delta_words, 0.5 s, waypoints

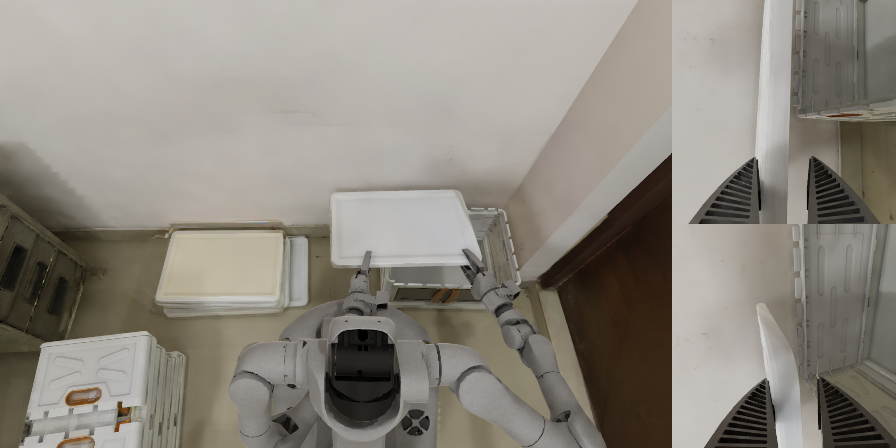R 437 1279 622, -26 32 91, -5 94 -34, 48. L 94 1277 613, 22 32 92, 5 94 -34, 52. Camera 1725, -1 86 51, 100 2 0

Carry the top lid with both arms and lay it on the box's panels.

R right 194 down 17 near 6 tipnear 1 cw 2 close 39 L right 196 down 17 away 10 tipnear 1 cw 3 close 39
